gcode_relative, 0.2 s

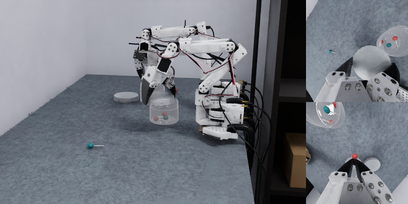R 231 -110 81, 6 -1 -100, 100 1 6, 2. L 166 111 89, 41 -2 -91, -60 -75 -25, 87. Camera -4 1124 389, 15 -95 -28, -99 -16 0

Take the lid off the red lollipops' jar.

T1 G91 G1 X4.9 Y25.8 Z-13.3 A0.4 B0.7 C-5.1 S0.4
T2 G91 G1 X-1.1 Y14.7 Z-10.4 A0.0 B-1.1 C5.1 S81.3
